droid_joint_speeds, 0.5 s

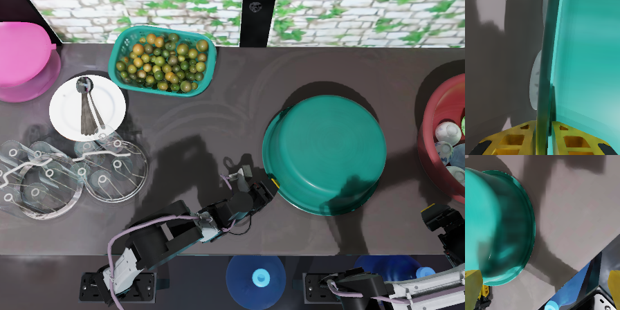R joints -76 69 76 -88 -30 -19, 131 -481 244, 53 0 -85, -69 -59 -43, 93. L joints -59 127 52 57 -5 -91, 286 -132 35, 57 -76 -32, 17 -27 95, 10. Camera 26 -8 1084, 32 0 -95, 0 -100 0

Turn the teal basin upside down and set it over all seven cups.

[0.00, 0.00, 0.00, 0.00, 0.00, 0.00, 0.00, -0.01, -0.05, 0.02, -0.18, -0.01, 0.02, 0.74]
